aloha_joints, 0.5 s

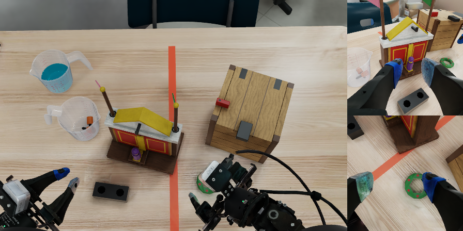R joints -17 44 -36 108 17 5 -17, 198 -59 109, 51 56 -65, 76 -64 4, 59. L joints 10 -73 62 84 -43 -9 -66, 194 194 183, 73 -67 -9, -67 -74 9, 24. Camera 1 2 865, 43 0 -90, 0 -100 0
[0.166, -1.269, 1.079, 1.459, -0.750, -0.164, -1.149, 0.26, -0.290, 0.760, -0.631, 1.882, 0.299, 0.092, -0.296, 0.65]

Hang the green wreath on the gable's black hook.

[0.166, -1.269, 1.079, 1.459, -0.750, -0.164, -1.149, 0.27, -0.237, 0.743, -0.665, 1.745, 0.298, 0.140, -0.385, 0.83]
